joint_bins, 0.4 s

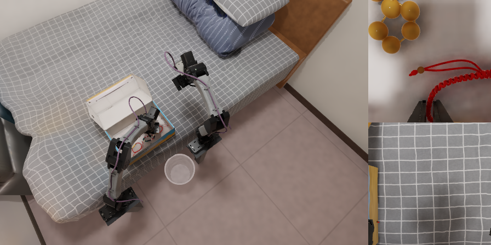R joints -14 75 91 -79 -6 -12, 276 -359 507, 47 -1 -88, -1 -100 0, 90. L joints -60 131 100 -50 -5 -23, 249 -89 223, 14 -9 -99, -59 -81 -2, 5. Camera -243 28 1460, 31 -23 -92, -60 -80 0

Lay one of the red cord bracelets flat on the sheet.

128 128 128 128 128 128 255 128 121 134 114 128 128 2
